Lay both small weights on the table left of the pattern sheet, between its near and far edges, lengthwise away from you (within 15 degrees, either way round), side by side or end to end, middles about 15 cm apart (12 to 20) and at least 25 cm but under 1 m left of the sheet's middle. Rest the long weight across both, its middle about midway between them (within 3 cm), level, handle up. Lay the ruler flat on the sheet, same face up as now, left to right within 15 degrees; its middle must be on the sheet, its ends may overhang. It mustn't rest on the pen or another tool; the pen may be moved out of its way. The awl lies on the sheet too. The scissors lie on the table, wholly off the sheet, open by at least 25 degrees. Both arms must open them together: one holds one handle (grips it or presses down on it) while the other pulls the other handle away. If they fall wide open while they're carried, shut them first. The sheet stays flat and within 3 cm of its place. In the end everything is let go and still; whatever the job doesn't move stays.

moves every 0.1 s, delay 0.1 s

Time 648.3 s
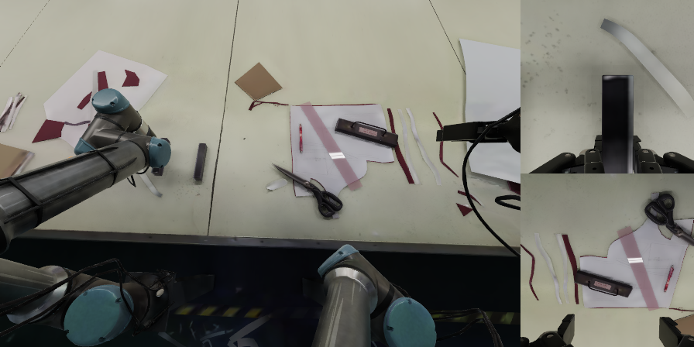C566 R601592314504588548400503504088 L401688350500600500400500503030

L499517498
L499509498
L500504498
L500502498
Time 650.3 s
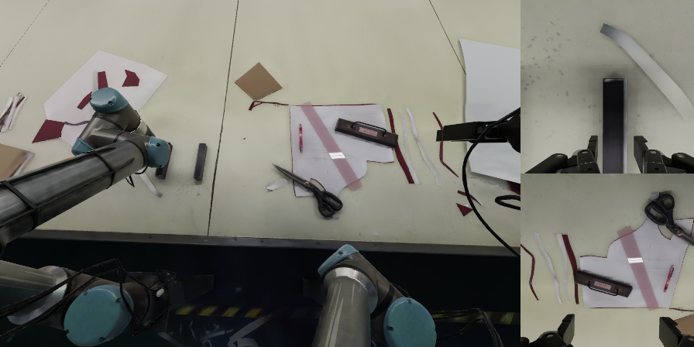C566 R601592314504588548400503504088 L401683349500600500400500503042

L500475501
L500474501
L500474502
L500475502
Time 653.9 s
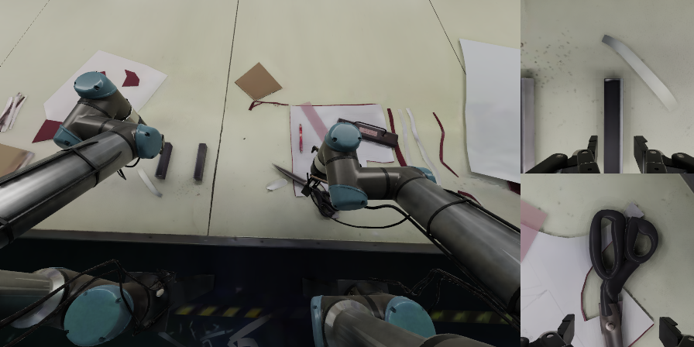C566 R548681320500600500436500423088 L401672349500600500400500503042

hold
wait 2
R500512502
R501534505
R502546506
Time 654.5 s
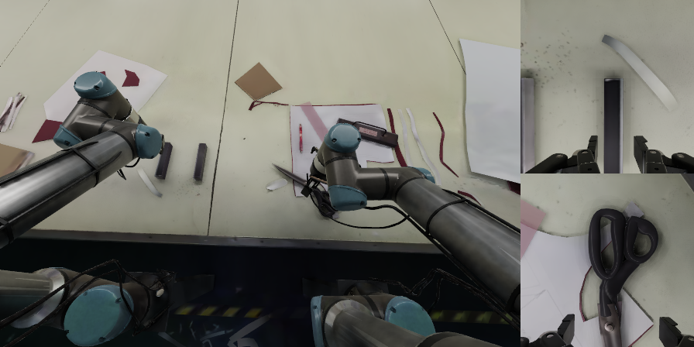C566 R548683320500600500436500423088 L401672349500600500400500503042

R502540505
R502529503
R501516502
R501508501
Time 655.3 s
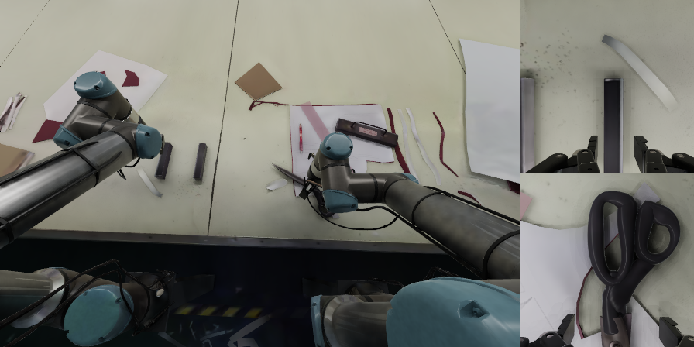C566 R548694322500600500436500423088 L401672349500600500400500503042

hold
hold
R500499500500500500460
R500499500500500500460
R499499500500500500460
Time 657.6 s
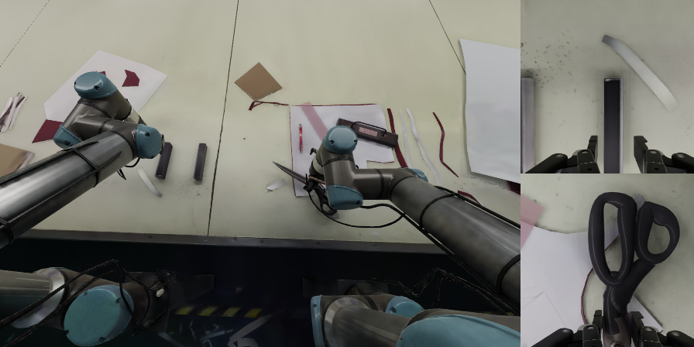C566 R548686322500600500436499423034 L401672349500600500400500503042

hold
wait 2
R499499503
R495497512500502500490
R488494526500503500490
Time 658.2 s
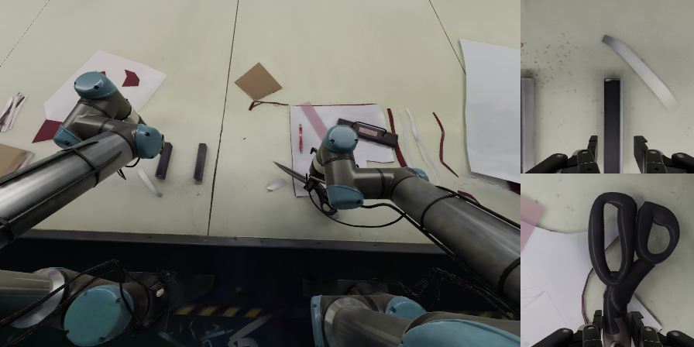C566 R548686322500600500436500423034 L401672349500600500400500503042

R480492543500506500490
R470491560500508500490
R460490575500510500490
R449491586500511500490
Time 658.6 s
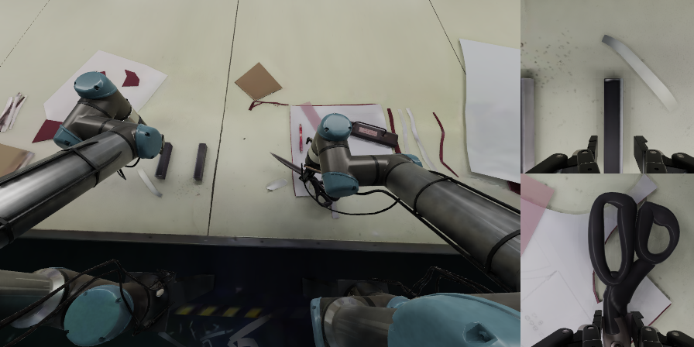C566 R543683333499600500432500426034 L401672349500600500400500503042

R438493593500512500490
R427496596500513500490
R419500595500514500490
R412505591499515500490
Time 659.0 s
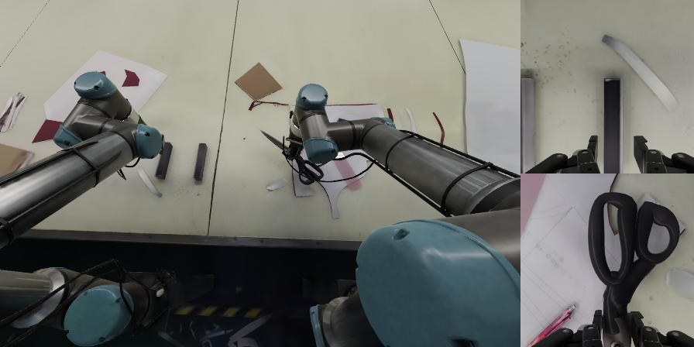C566 R528681356499600500425500434034 L401672349500600500400500503042

R408510584499515499490
R407514575499514499490
R409517564500513499490
R415519552500512500490
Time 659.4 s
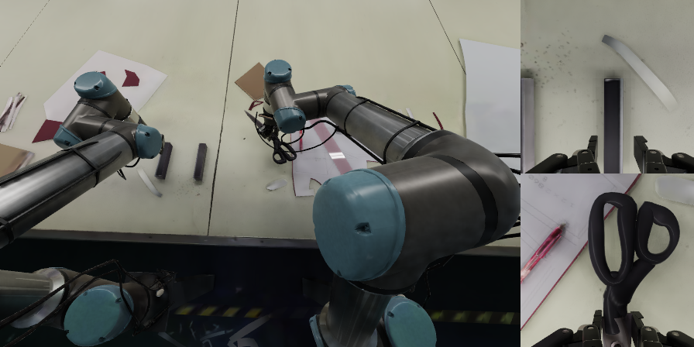C566 R509682374500600500418500442033 L401672349500600500400500503042

R424519541500511500490
R437517530500509500490
R453514521500506500490
R470510512500504500490
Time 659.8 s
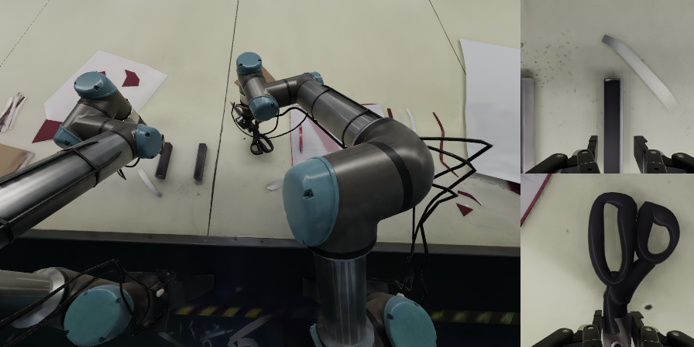C566 R488687386500600500413500451033 L401672349500600500400500503042

R483507507
R491505503
R496504501
R498503500
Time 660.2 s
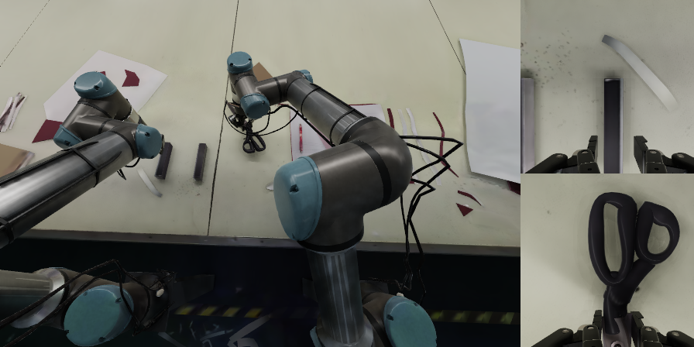C566 R484688388500600501412500452033 L401672349500600500400500503042

R499503500
R500502500
hold
hold
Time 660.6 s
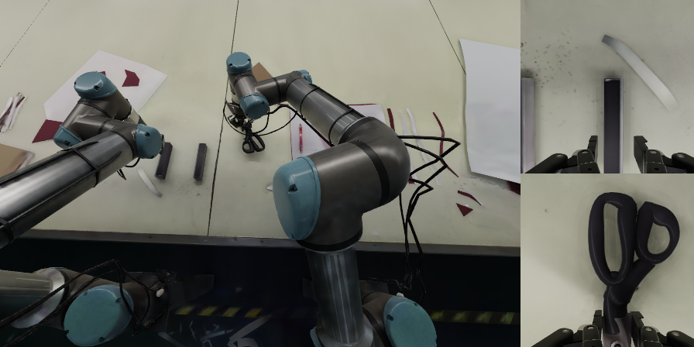C566 R484688388500600500412500452033 L401672349500600500400500503042

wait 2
R500506500
R500518500
R500525500
R501523500
R501517499
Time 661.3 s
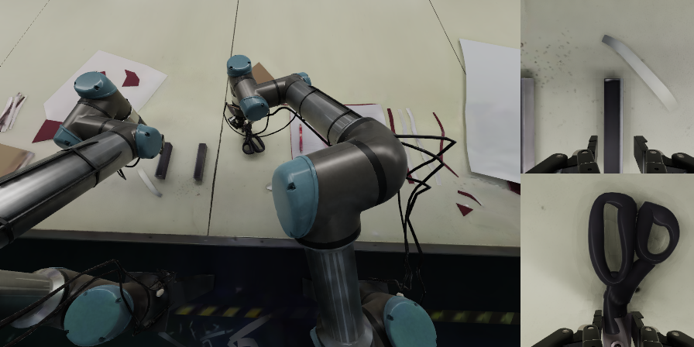C566 R484692388500600500412500452033 L401672349500600500400500503042

R501510499
R500505499
R500502500
R500502499
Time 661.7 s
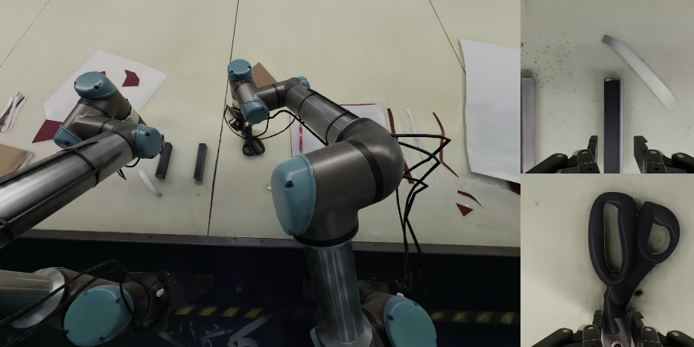C566 R484694388500600501412500452033 L401672349500600500400500503042

R501502499
R501502499
R501502499
R501502499
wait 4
R501502499499500500514
R501501499499500500512
R501501499499500500512
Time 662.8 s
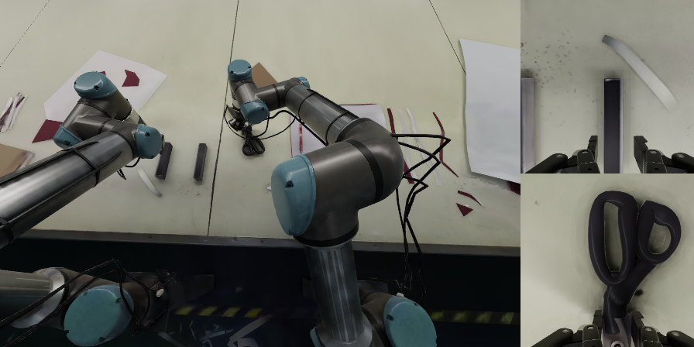C566 R484694388500600501412500452033 L401672349500600500400500503042

R501501499499500500512
R500495500500500500509
R500488500
R500482501
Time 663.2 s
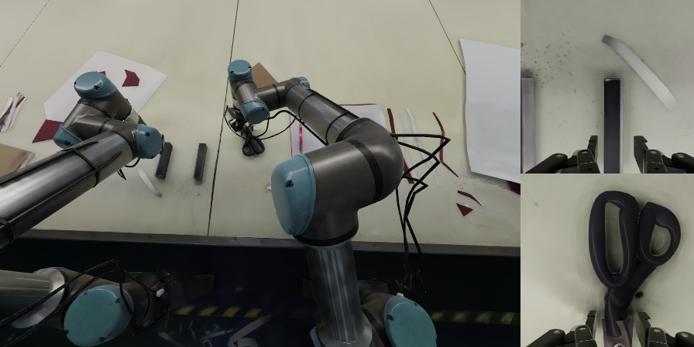C566 R484694387500600500412500452046 L401672349500600500400500503042

R500476501
R499472501
R500472501
R500475501
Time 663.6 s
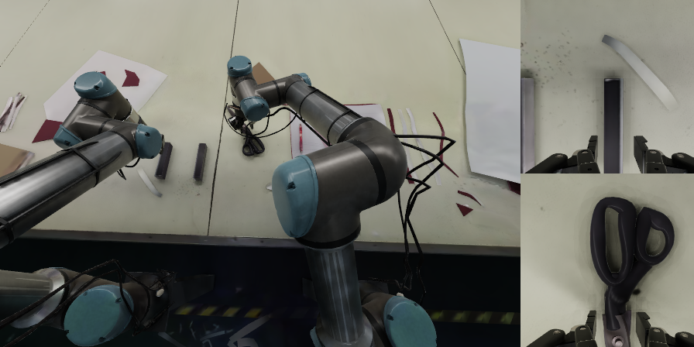C566 R484690387500600500412500452045 L401672349500600500400500503042

R500481501
R500487501
R500491501
R500494501
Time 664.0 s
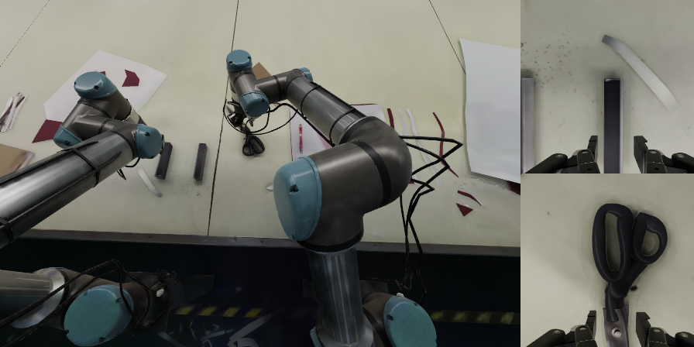C566 R484686388500600500412500452045 L401672349500600500400500503042

R500495501
R500497501
hold
hold
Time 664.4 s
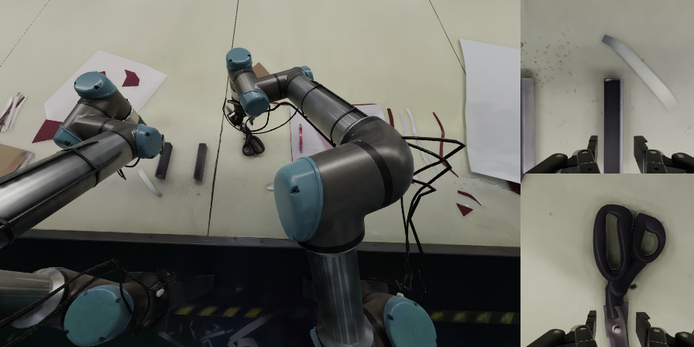C566 R484685388500600500412500452045 L401672349500600500400500503042

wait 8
R510500491497499503500
R530498471493496510500
R548494449489494517500
R551490443489494519500
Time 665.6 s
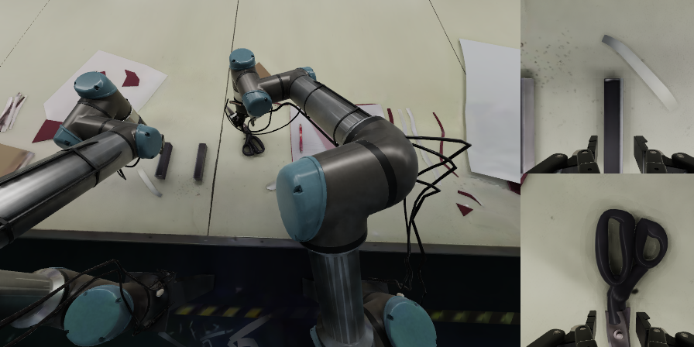C566 R487685386497600498413496451045 L401672349500600500400500503042

R540491453492495516500
R526493468495497511500
R514495482497499506500
R506497491499499503500
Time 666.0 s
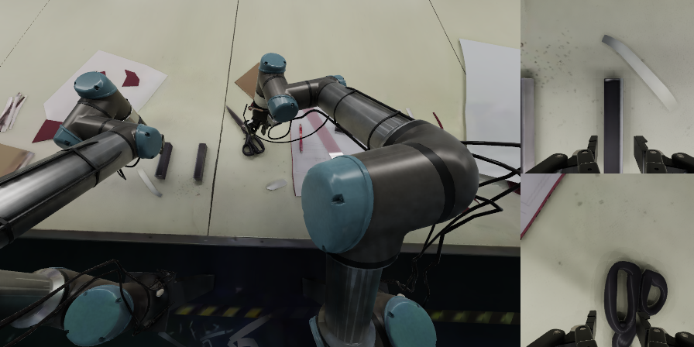C566 R497683374483598489417480449045 L401672349500600500400500503042

R503498495
R501498498
R500498499
hold
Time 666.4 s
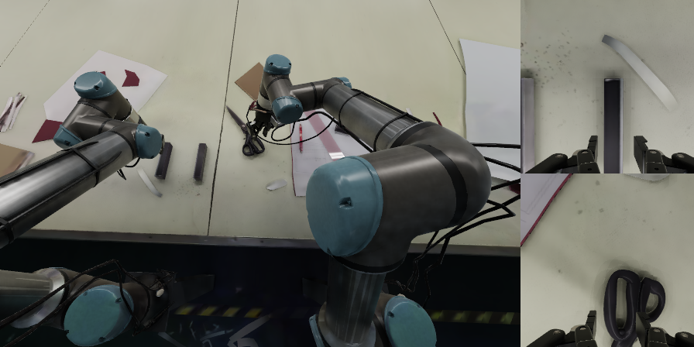C566 R498683372482598489417479448045 L401672349500600500400500503042

hold
hold
hold
R500500500500500500480 L500500500500500500460
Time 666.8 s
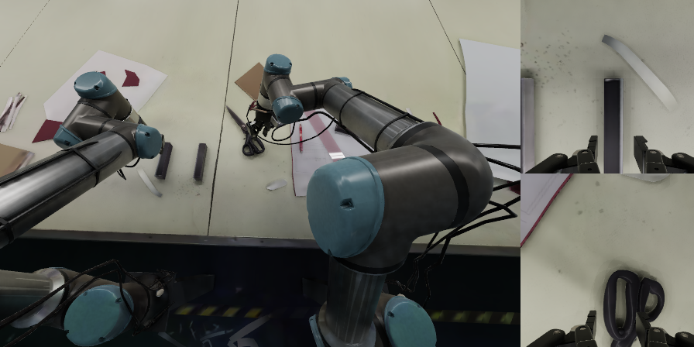C566 R498683372482598489417479448045 L401672349500600500400500503042

R500500501500500500480 L500500500500500500460
R500500501500500500480 L500500500500500500460
hold
R500501500500500500493 L500500500500500500470
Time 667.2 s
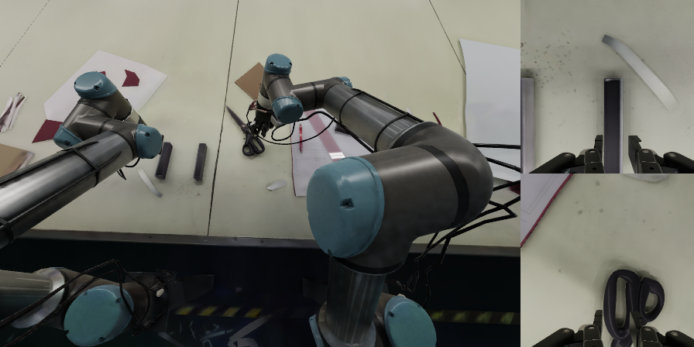C566 R498682373482598489417479448025 L401672349500600500400500503016

L500500500500500500484
hold
hold
hold
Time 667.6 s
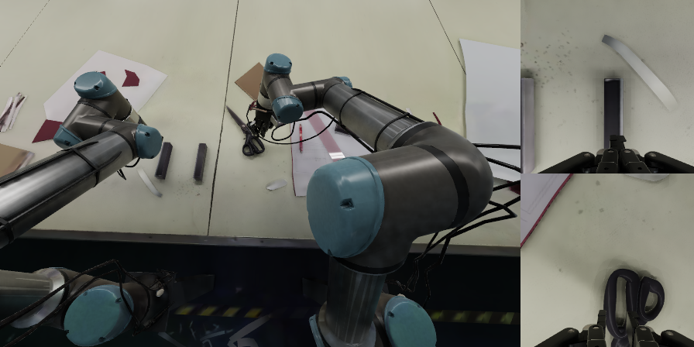C566 R498682373482598489417479448025 L401672349500600500400500503000

hold
L504501502
L514504509502497498500
L530508519505494495500
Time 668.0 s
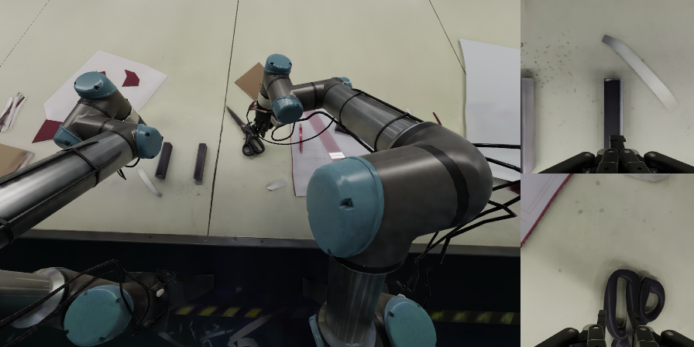C566 R498683373482598489417479448025 L401672349500600500400500503000

L550512530509489491500
L570515538511486487500
L589517542513483483500
L605518543513481479500
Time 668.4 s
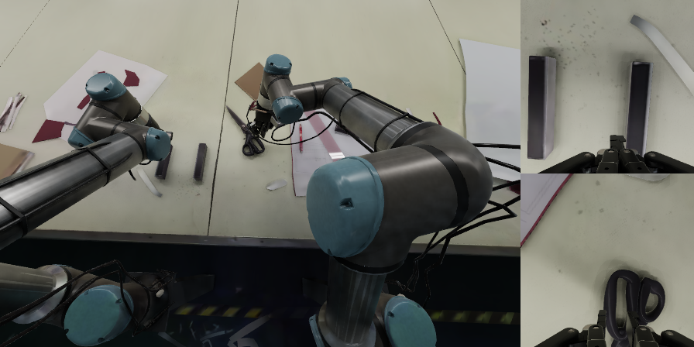C566 R498683373482598489417479448025 L414675357508599508401508494000

L618516540513479475500
L627514533511479471500
L599510522508484477500
L601507514505486475500
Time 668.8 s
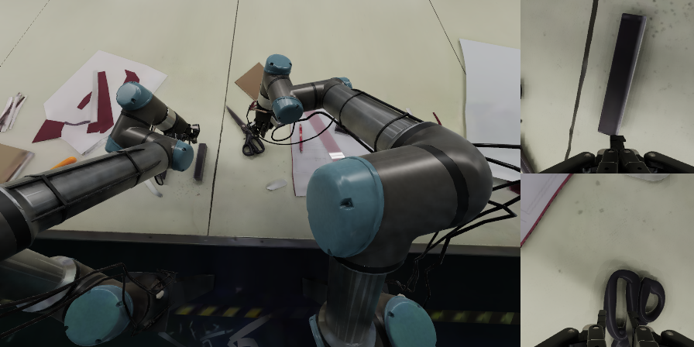C566 R498683373482598489417479448025 L442678367525594522407530479000

L600504506503487474500
L604502499502488472500
L603500493500489472500
L593499488499491474500
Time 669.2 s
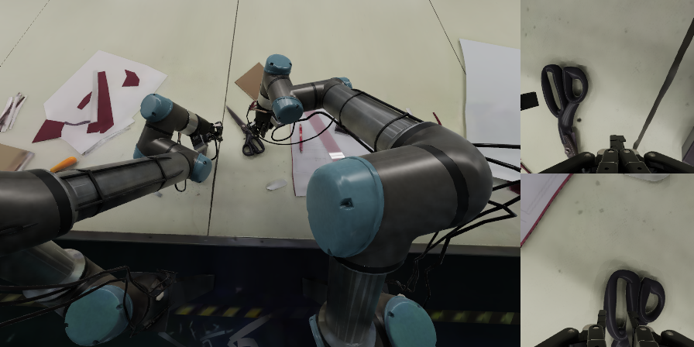C566 R498683372482598489417479448025 L466679369542586528418550471000

L578498486498493478500
L557498487497495483500
L537499490498497489500
L521500493498498494500
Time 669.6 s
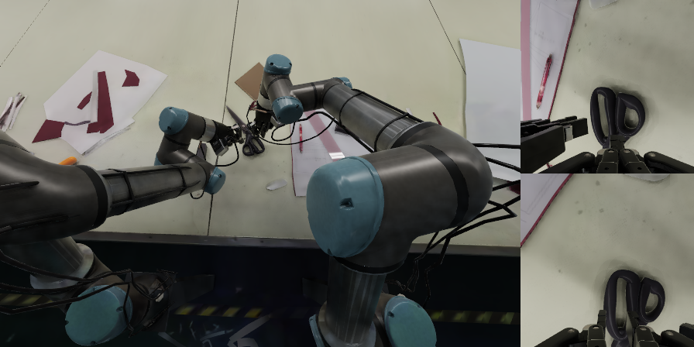C566 R498683373482598489417479448025 L484679366555578530430563465000

L511500496499499497500
L505501497
L502501498
hold
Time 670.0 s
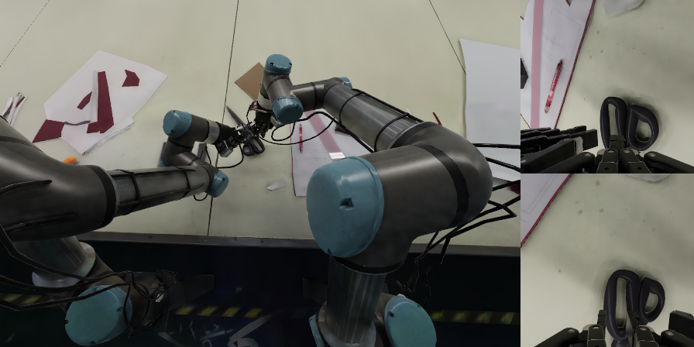C566 R498683373482598489417479448025 L486678365557577530432564464000

hold
hold
R500503500500501500500 L500506500
R500506500 L500510500
R500509500 L500513500
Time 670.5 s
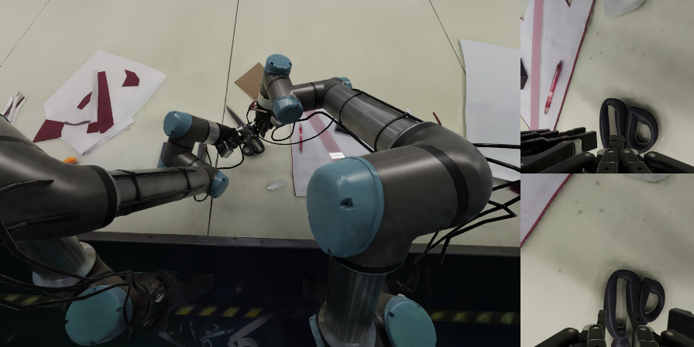C566 R498683373482598489417479448025 L486679365557577530432564464000

R500512499499502500500 L500515500
R500513499 L499515501
R500513499 L499514501
R500512499 L499513501
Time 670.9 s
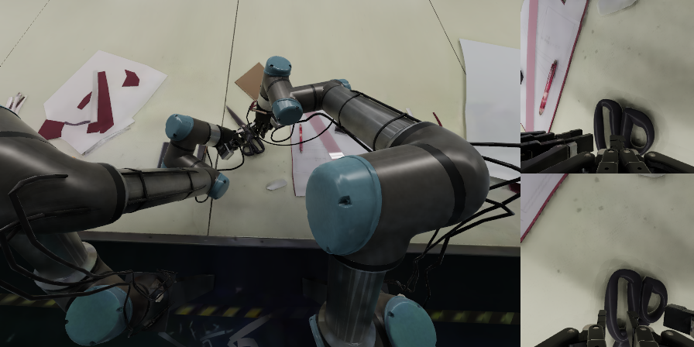C566 R498685373482598489416479449025 L486683364557577530432564464000

R500511499500502500500 L499512501
R500510499 L499511501
R500508499 L499509501
R500508499 L499507501
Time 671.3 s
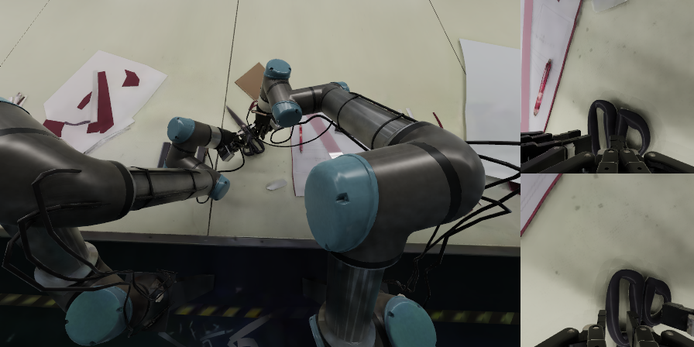C566 R498687373482598490416479450025 L486686365557577530432564464000

R500508499 L499505500
R500509499 L499504500
R500509499 L499504500
R500509499 L499503501
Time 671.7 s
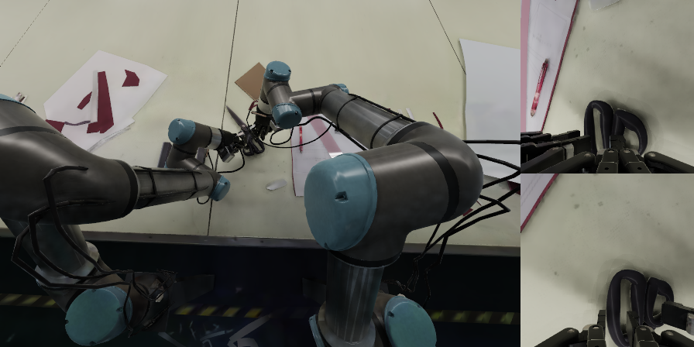C566 R498688373482598490415479451025 L486687364557577530432564464000

R500508499 L500503501
R500507499 L500503501
R500507498 L500502501
R501507498 L500502501
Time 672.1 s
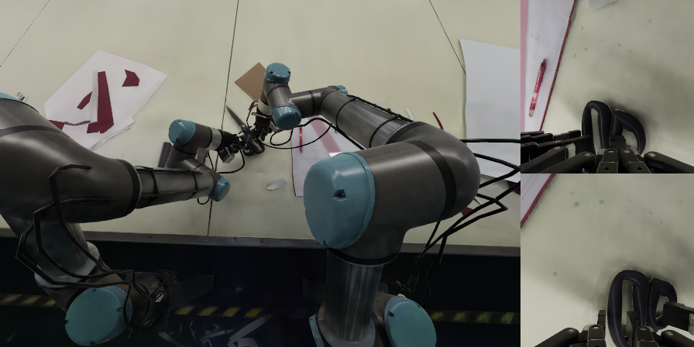C566 R498690373482598490415479451025 L486688364557577530432564464000

R501507498 L499502501
R500507499 L499502501
R500506499 L499502501
R500506499 L499502501
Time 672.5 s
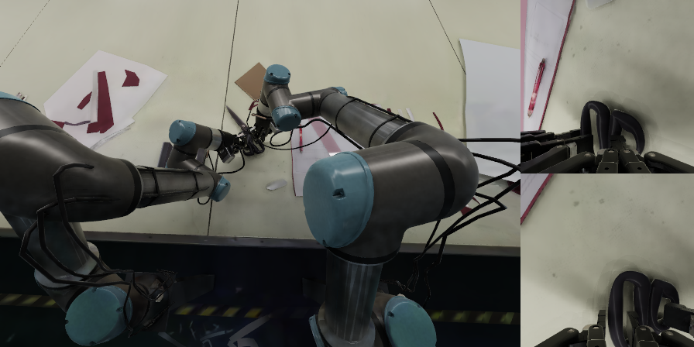C566 R498691373482598490415479451025 L486689364557577530432564464000

R500506499 L500502501
R500506499 L500502501
R500507499 L499502501
R500506499
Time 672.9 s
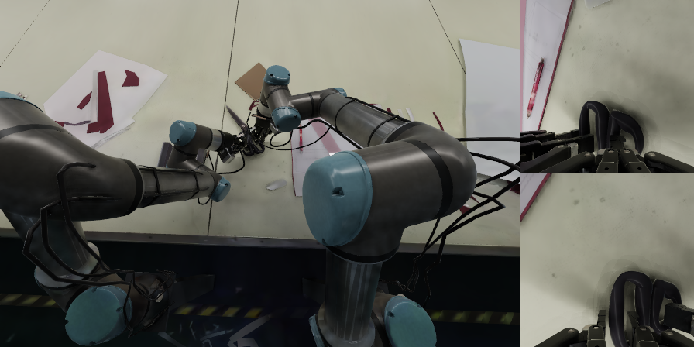C566 R498692373482598490415479451025 L486689364557577530432564464000

R501505499
R501504499
R501503499
R501502499
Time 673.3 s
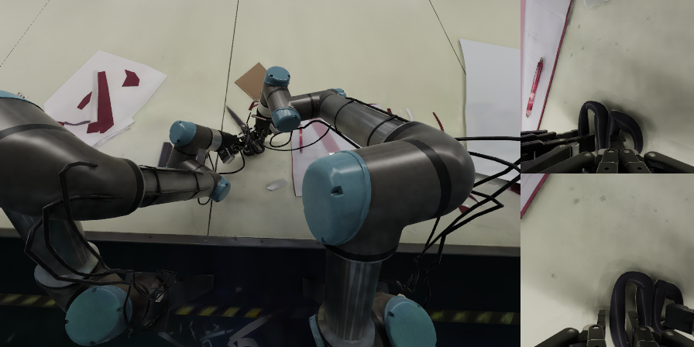C566 R498693373482598490415479451025 L486690365557577530432564464000

R500502499
R500502499
hold
R500501499500500500475
R500500500500500500475
R500500500500500500475 L501500500
hold
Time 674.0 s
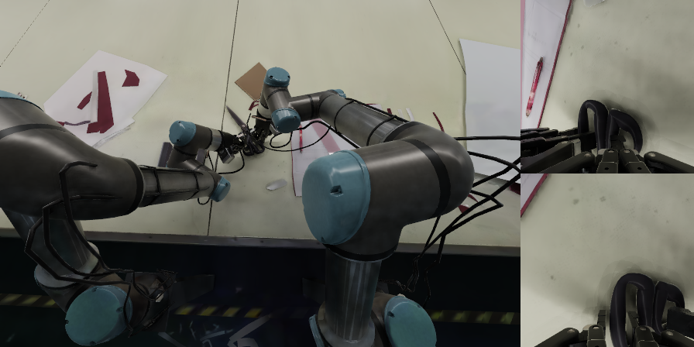C566 R498693372482598490415479451018 L486689365557577530432564464000

R500499500500500500482 L501502500
R500499500500500500483 L501503500
R500499500500500500482 L501504500
L500504500
L500504500
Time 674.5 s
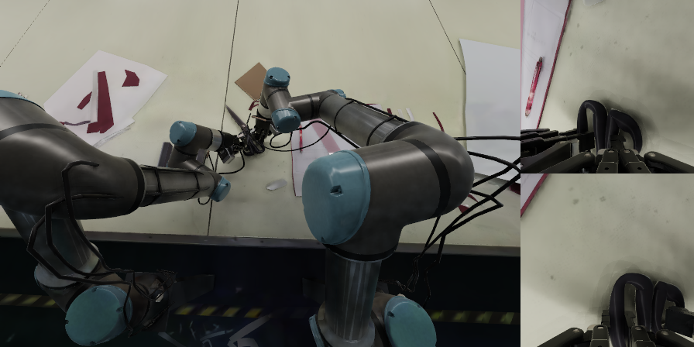C566 R498693372482598490415479451018 L486690365557577530432564464000

L500504500
L500504500
L500504500
L500504500
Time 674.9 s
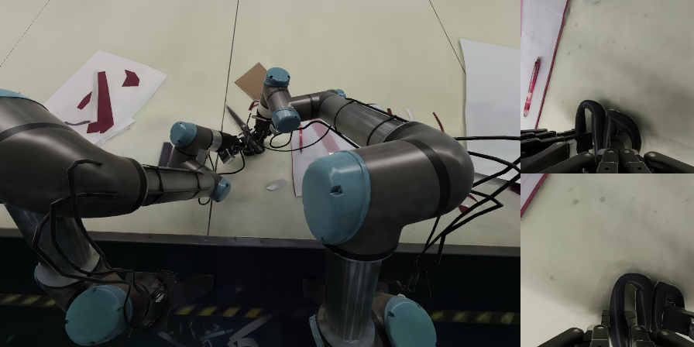C566 R498693372482598489415479451018 L486691365557577530432564464000

L500505499
L500505499
L499505499
L499504499
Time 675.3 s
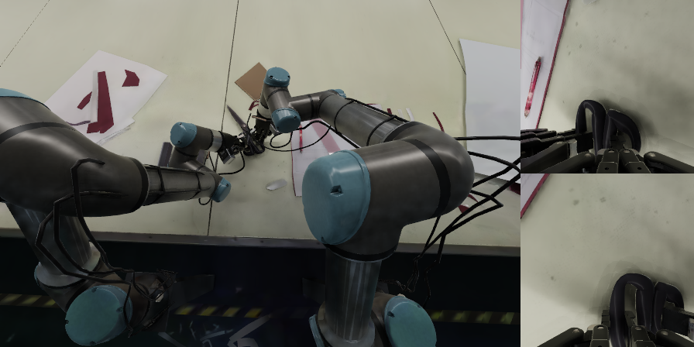C566 R498693372482598489415479451018 L487691365557576530432565465000

L499504498
L499504498
L499504498
L499504498
L499504498
L499504498
L499504498
L499504498
L499504498
L499504498
L499504498
R500499500 L499504498
L499504498
R504499504500494500490 L499504498
R507499507500488500490 L499504498
R511500511500483500490 L499504498
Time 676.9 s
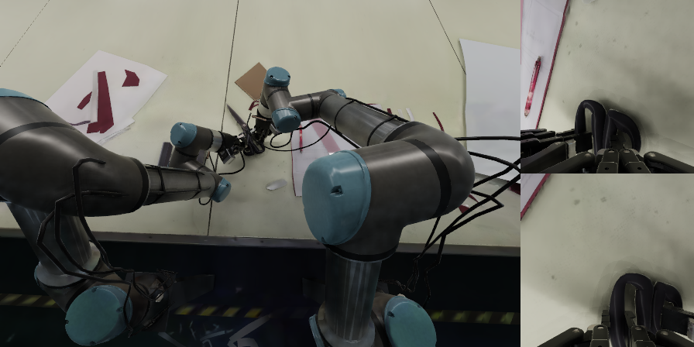C566 R498692373482598489417479449018 L487691365557576530432565465000

R514501514500480499490 L499504498
R513503512499483499490 L499503498
R512503512499484499490 L499503498
R512504511499484499490 L499503498
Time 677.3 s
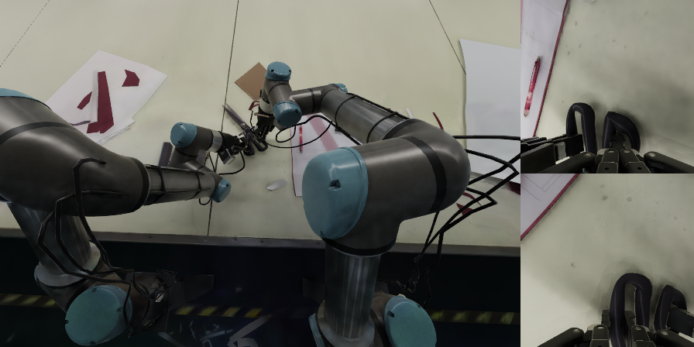C566 R500692376483598487426479437018 L487691365557576530432565465000

R511504510499485499490 L499503498
R511504510500485499490 L499503499
R510504510500486499490 L499503499
R509505510499487499490 L499503499
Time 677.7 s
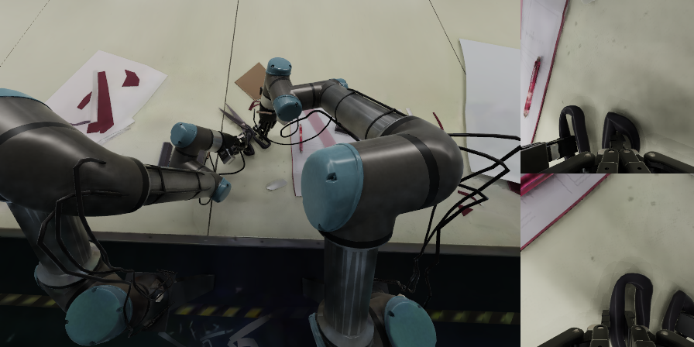C566 R502691378485598485434479428018 L487691365557576530432565465000

R509505509499488499490 L499503499
R508505508499489499490 L499503499
R507505507499490499490 L499503498
R507505507499491499490 L499503498
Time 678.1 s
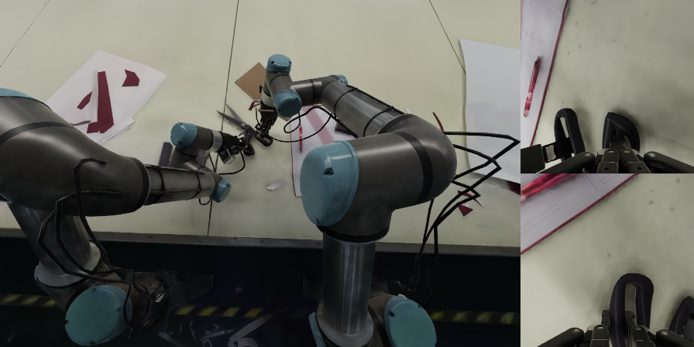C566 R504691381487598484441479422018 L487691365557576530432565465000

R506505506499492499490 L499503498
R506505506499492499490 L499503498
R506505505499493500490 L499503498
R505505504499494500490 L499503498
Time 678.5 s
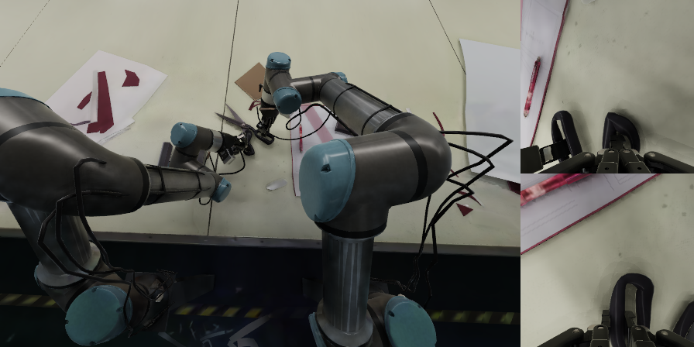C566 R504691382488598483447479417018 L487691365557576530432565465000

R505505503499495500490 L498503499
R504505503499495499490 L498503499
R504504503499496499490 L498503499
R504504503499496499490 L499503499
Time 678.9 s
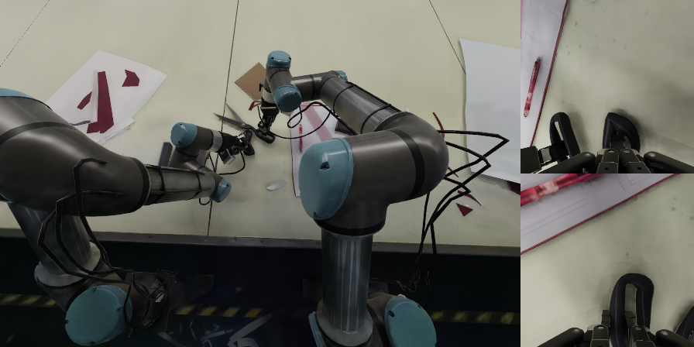C566 R505691384489598482451479415018 L487691365557576530432565465000

R504505503499496499490 L499503499
R504505503500495499490 L499503499
R504505503500495499490 L499503499
R504505503500495499490 L498503498
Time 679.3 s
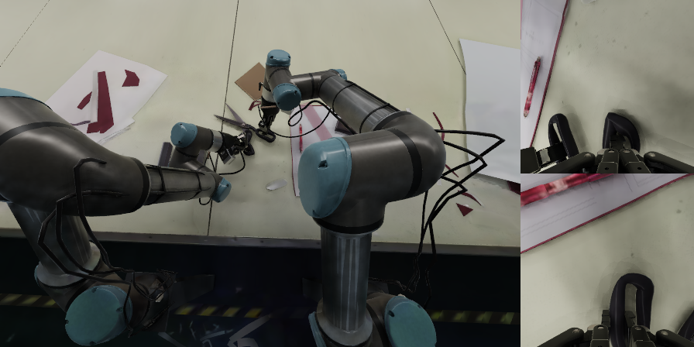C566 R505691385489598482454479413018 L487691365557576530432565465000

R504505503499495499490 L498503498
R504505503499496499490 L498503498
R504505502499496499490 L498503498
R503505501499497499490 L498503498
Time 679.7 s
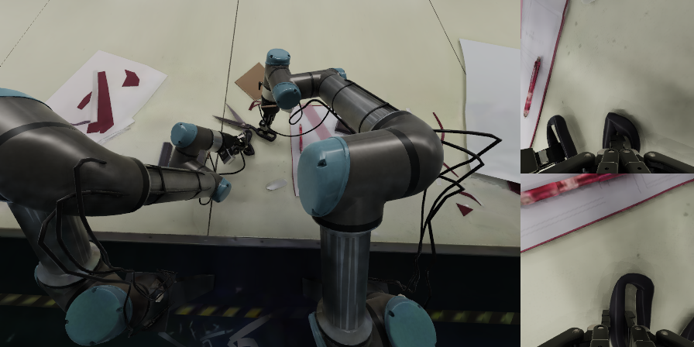C566 R506691385490598482458480412018 L487691365557576530432565465000

R503505500 L498503499
R503505500 L499503499
R503505499 L499503499
R503505499 L499503499
